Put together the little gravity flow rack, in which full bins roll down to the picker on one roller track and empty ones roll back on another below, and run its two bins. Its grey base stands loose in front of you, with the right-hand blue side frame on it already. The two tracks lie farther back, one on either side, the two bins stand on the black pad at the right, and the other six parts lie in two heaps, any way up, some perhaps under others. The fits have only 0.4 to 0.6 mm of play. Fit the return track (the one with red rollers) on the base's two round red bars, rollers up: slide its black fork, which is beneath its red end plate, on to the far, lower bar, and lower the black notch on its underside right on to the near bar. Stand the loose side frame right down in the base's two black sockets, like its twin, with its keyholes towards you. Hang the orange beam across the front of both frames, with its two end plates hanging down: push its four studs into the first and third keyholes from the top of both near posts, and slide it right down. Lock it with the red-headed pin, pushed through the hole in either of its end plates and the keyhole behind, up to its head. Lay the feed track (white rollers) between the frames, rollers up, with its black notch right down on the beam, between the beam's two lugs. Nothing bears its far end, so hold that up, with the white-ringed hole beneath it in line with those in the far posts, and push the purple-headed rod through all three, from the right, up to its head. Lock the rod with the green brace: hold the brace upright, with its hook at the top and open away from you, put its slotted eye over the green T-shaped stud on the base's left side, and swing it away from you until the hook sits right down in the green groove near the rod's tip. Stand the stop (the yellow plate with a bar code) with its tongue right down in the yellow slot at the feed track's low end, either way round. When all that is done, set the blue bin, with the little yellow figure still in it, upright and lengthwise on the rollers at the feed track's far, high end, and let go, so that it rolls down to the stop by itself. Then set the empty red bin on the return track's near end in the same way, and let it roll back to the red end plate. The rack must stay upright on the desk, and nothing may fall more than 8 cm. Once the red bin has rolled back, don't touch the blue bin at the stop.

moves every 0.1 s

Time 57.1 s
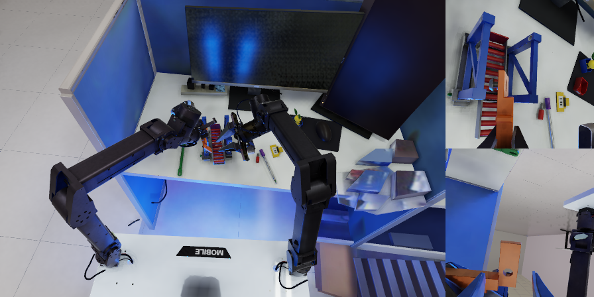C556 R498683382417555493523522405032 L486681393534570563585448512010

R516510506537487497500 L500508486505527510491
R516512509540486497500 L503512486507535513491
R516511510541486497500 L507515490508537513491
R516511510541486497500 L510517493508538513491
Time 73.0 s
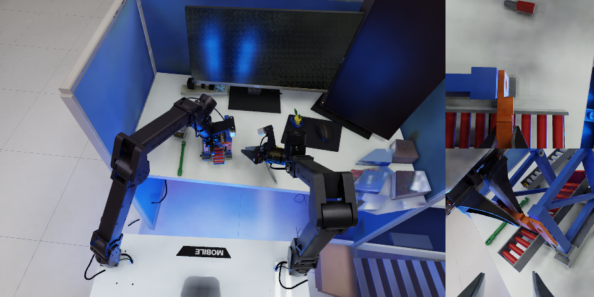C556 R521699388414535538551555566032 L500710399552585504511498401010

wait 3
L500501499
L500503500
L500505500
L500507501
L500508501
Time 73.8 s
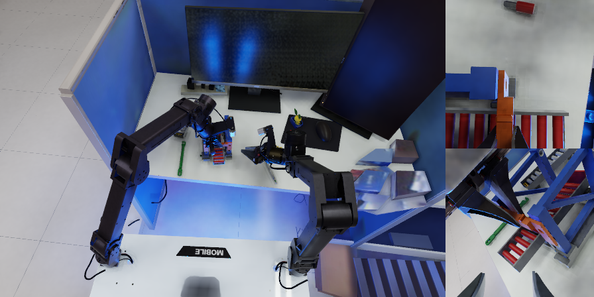C556 R521699388414535538551555566032 L500711399553585503511497401010

L500500500
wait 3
L499502501
L499503502
L500503502
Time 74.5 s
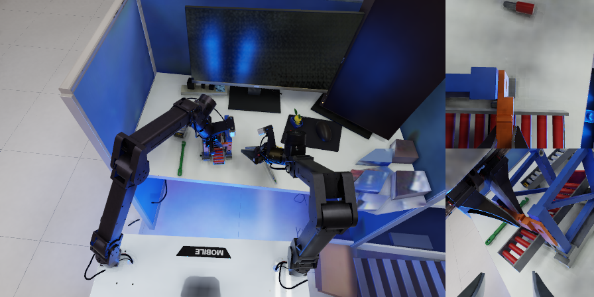C556 R521699388414535538551555566032 L500711399553585503510497401010

L502503502
L502503501
L503503500
L502504499
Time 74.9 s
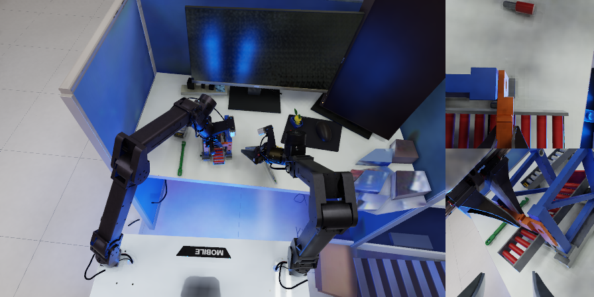C556 R521699388414535538551555566032 L500711399553585503510497401010

L501504498
L500504499
L499504499
L499504499
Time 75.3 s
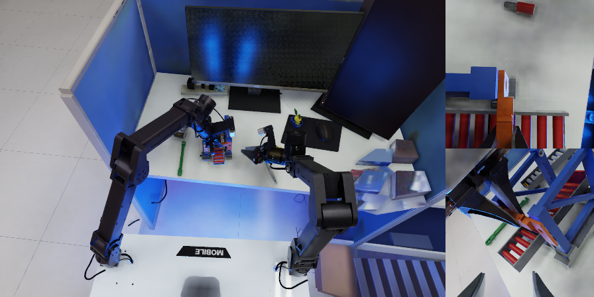C556 R521699388414535538551555566032 L500711399553585504511497401010

L498504501
L499504502
L499504502
L500505501
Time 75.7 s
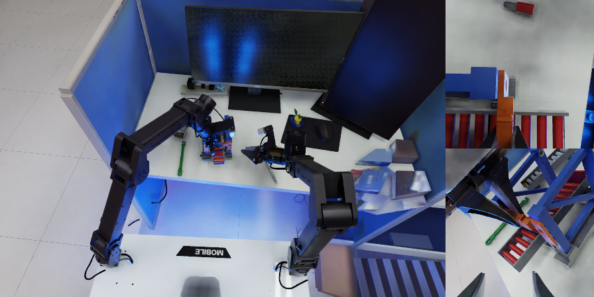C556 R521699388414535538551555566032 L500711399553585503511497401010

L501506500
L501506500
L500506501
L501506500
L500506501
L500506501
L501506500
L501506500
L501506501
L501503500
L500500500
L500500500
L500499500
L500500500502499501491
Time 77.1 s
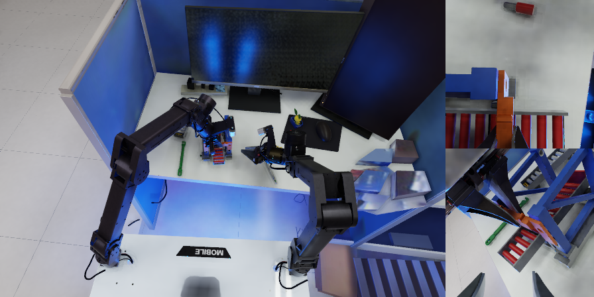C556 R521699388414535538551555566032 L500710399553585503510498401010

L500500500
hold
hold
hold
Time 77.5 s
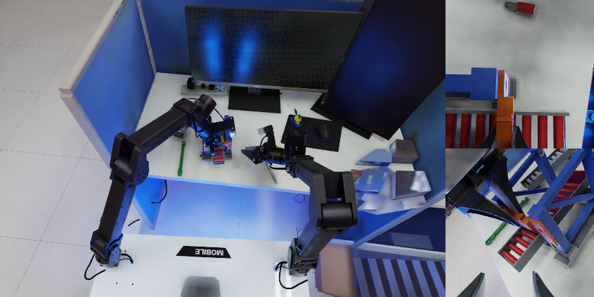C556 R521699388414535538551555566032 L500710399553585505511499401010

hold
hold
hold
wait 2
L500502500
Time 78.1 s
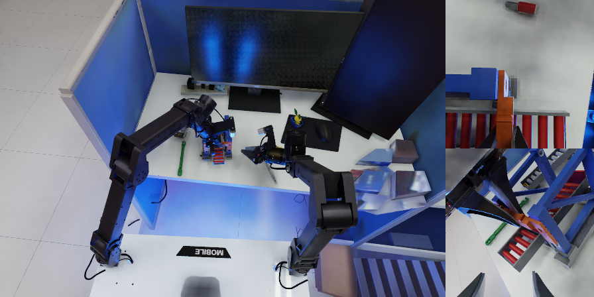C556 R521699388414535538551555566032 L500710399553585505511499401010

L500504500
L500506500
L500507500
L500507500
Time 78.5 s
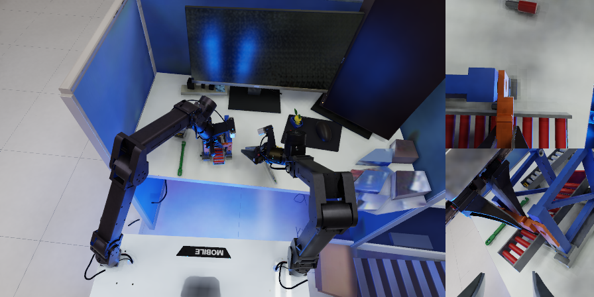C556 R521699388414535538551555566032 L500712399553585506511500401010

L500507500
L500507501
L500505501
L500505501
L500505501
L500505501
L500505500
L500505501
L500500500
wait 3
R506509503496508492500 L500501500500500500514
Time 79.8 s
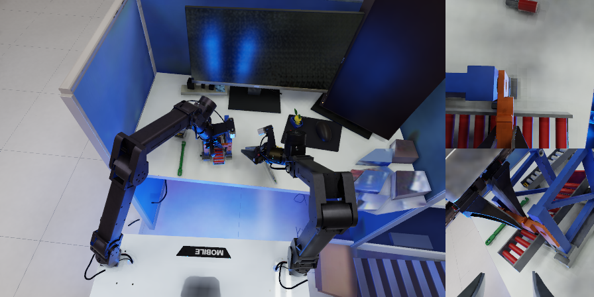C556 R521699388414535538551555566032 L500712399553585506511500401010

R512518505493515485500 L500501500500500500514
R516524506491519480500 L500501499500500500512
R517525506491520479500 L500501495
R518525505490520478500 L494489493
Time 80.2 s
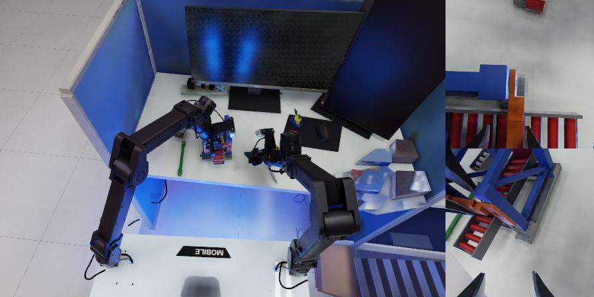C556 R526708390436559550577545545032 L499712400552585508512502401024

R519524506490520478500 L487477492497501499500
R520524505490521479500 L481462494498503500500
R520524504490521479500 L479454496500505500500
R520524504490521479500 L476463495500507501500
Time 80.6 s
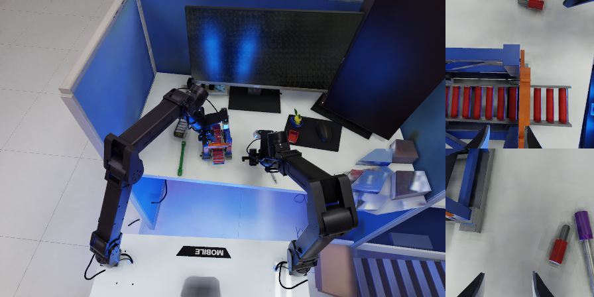C556 R531715391464577553593529522032 L493701402551586508512502401024

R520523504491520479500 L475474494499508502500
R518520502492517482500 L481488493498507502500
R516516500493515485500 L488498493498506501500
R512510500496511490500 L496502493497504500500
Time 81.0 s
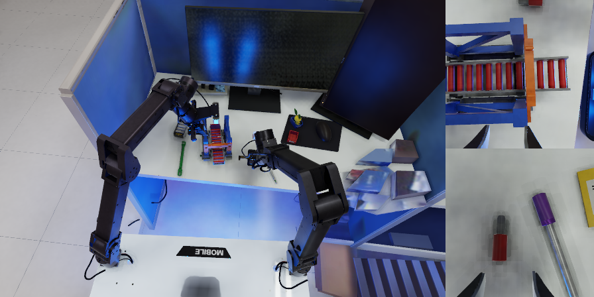C556 R537723393494588547600507499032 L484695403549587506505504400024

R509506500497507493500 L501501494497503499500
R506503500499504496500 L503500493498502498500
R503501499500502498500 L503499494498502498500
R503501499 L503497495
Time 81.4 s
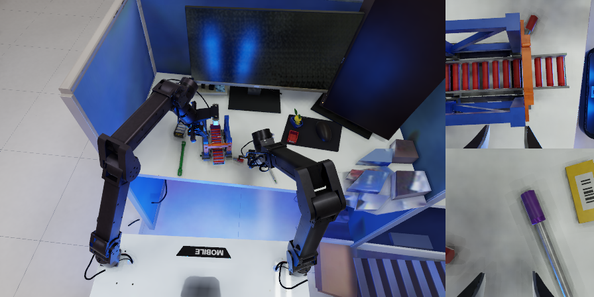C556 R538724393499589546600504495032 L484696402549587505504504400024

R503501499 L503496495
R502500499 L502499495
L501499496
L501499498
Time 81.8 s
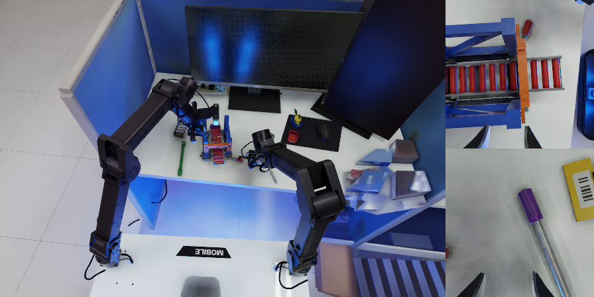C556 R538725393500589546600503495032 L485695401550587503503502400024

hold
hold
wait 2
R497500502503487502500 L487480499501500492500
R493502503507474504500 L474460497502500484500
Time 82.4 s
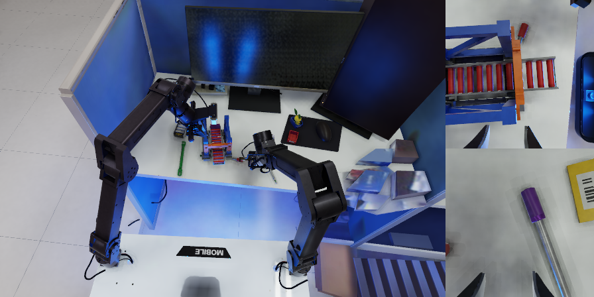C556 R538725392495588547600504503032 L482691400555584503503502400024

R490501505510466506500 L470455499502500482500
R487499506512463507500 L477464499502501484500
R486498506512462507500 L488482496499502490500
R486499504512462507500 L493488497499501493500
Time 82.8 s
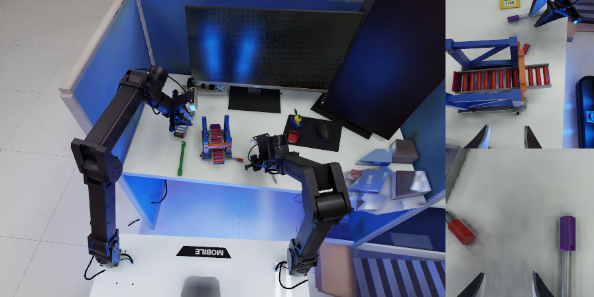C556 R535726394466580550589509545032 L473678401569572505504503400024

R486501502511462507500 L497495498500501497500
R486501501511462507500 L500498499
R486499501512462508500
R487499500511463508500 L500502500
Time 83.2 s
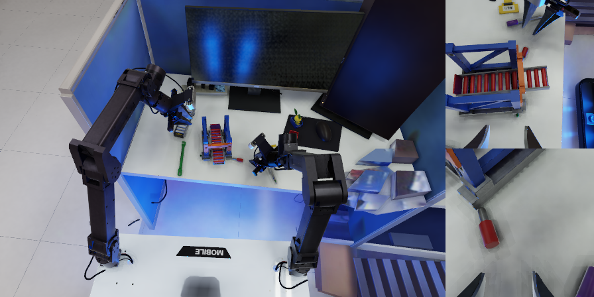C556 R532726395443571541564508577032 L473677401570571505503503400024

R489500497509468507500
R490500496507473506500
R492500496505481505500 L500502500
R494500495503487504500
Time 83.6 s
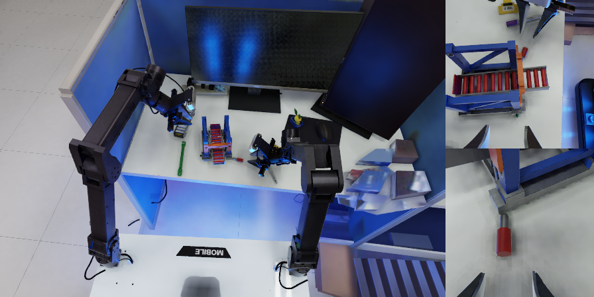C556 R530727395428564526535502594032 L473677401570571504503503400024

R496499496501493503500
R497498497500496503500
R498499497499498503500
R498499497499498503500
